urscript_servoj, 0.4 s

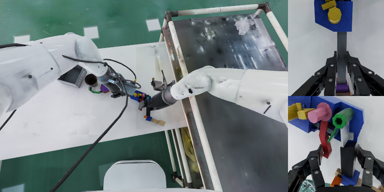R joints 86 -65 -100 65 -95 -40 129, 322 -49 33, 1 38 -93, -4 -93 -38, 61. L joints -88 81 79 -40 104 59 -4, 408 72 49, 2 -22 -98, -93 36 -10, 16. Camera 138 0 809, 32 -6 -95, -2 -100 5
servoj([1.4941, -1.1424, -1.7386, 1.1386, -1.6512, -0.6907, 2.2581]) # right
rq_move(93) # right
servoj([-1.5400, 1.4194, 1.3832, -0.6914, 1.8107, 1.0304, -0.0724]) # left
rq_move(213) # left

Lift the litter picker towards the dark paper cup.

servoj([1.5007, -1.1396, -1.7407, 1.1498, -1.6581, -0.6938, 2.2711]) # right
rq_move(200) # right
servoj([-1.5438, 1.4171, 1.3815, -0.6993, 1.8071, 1.0356, -0.0746]) # left
rq_move(255) # left
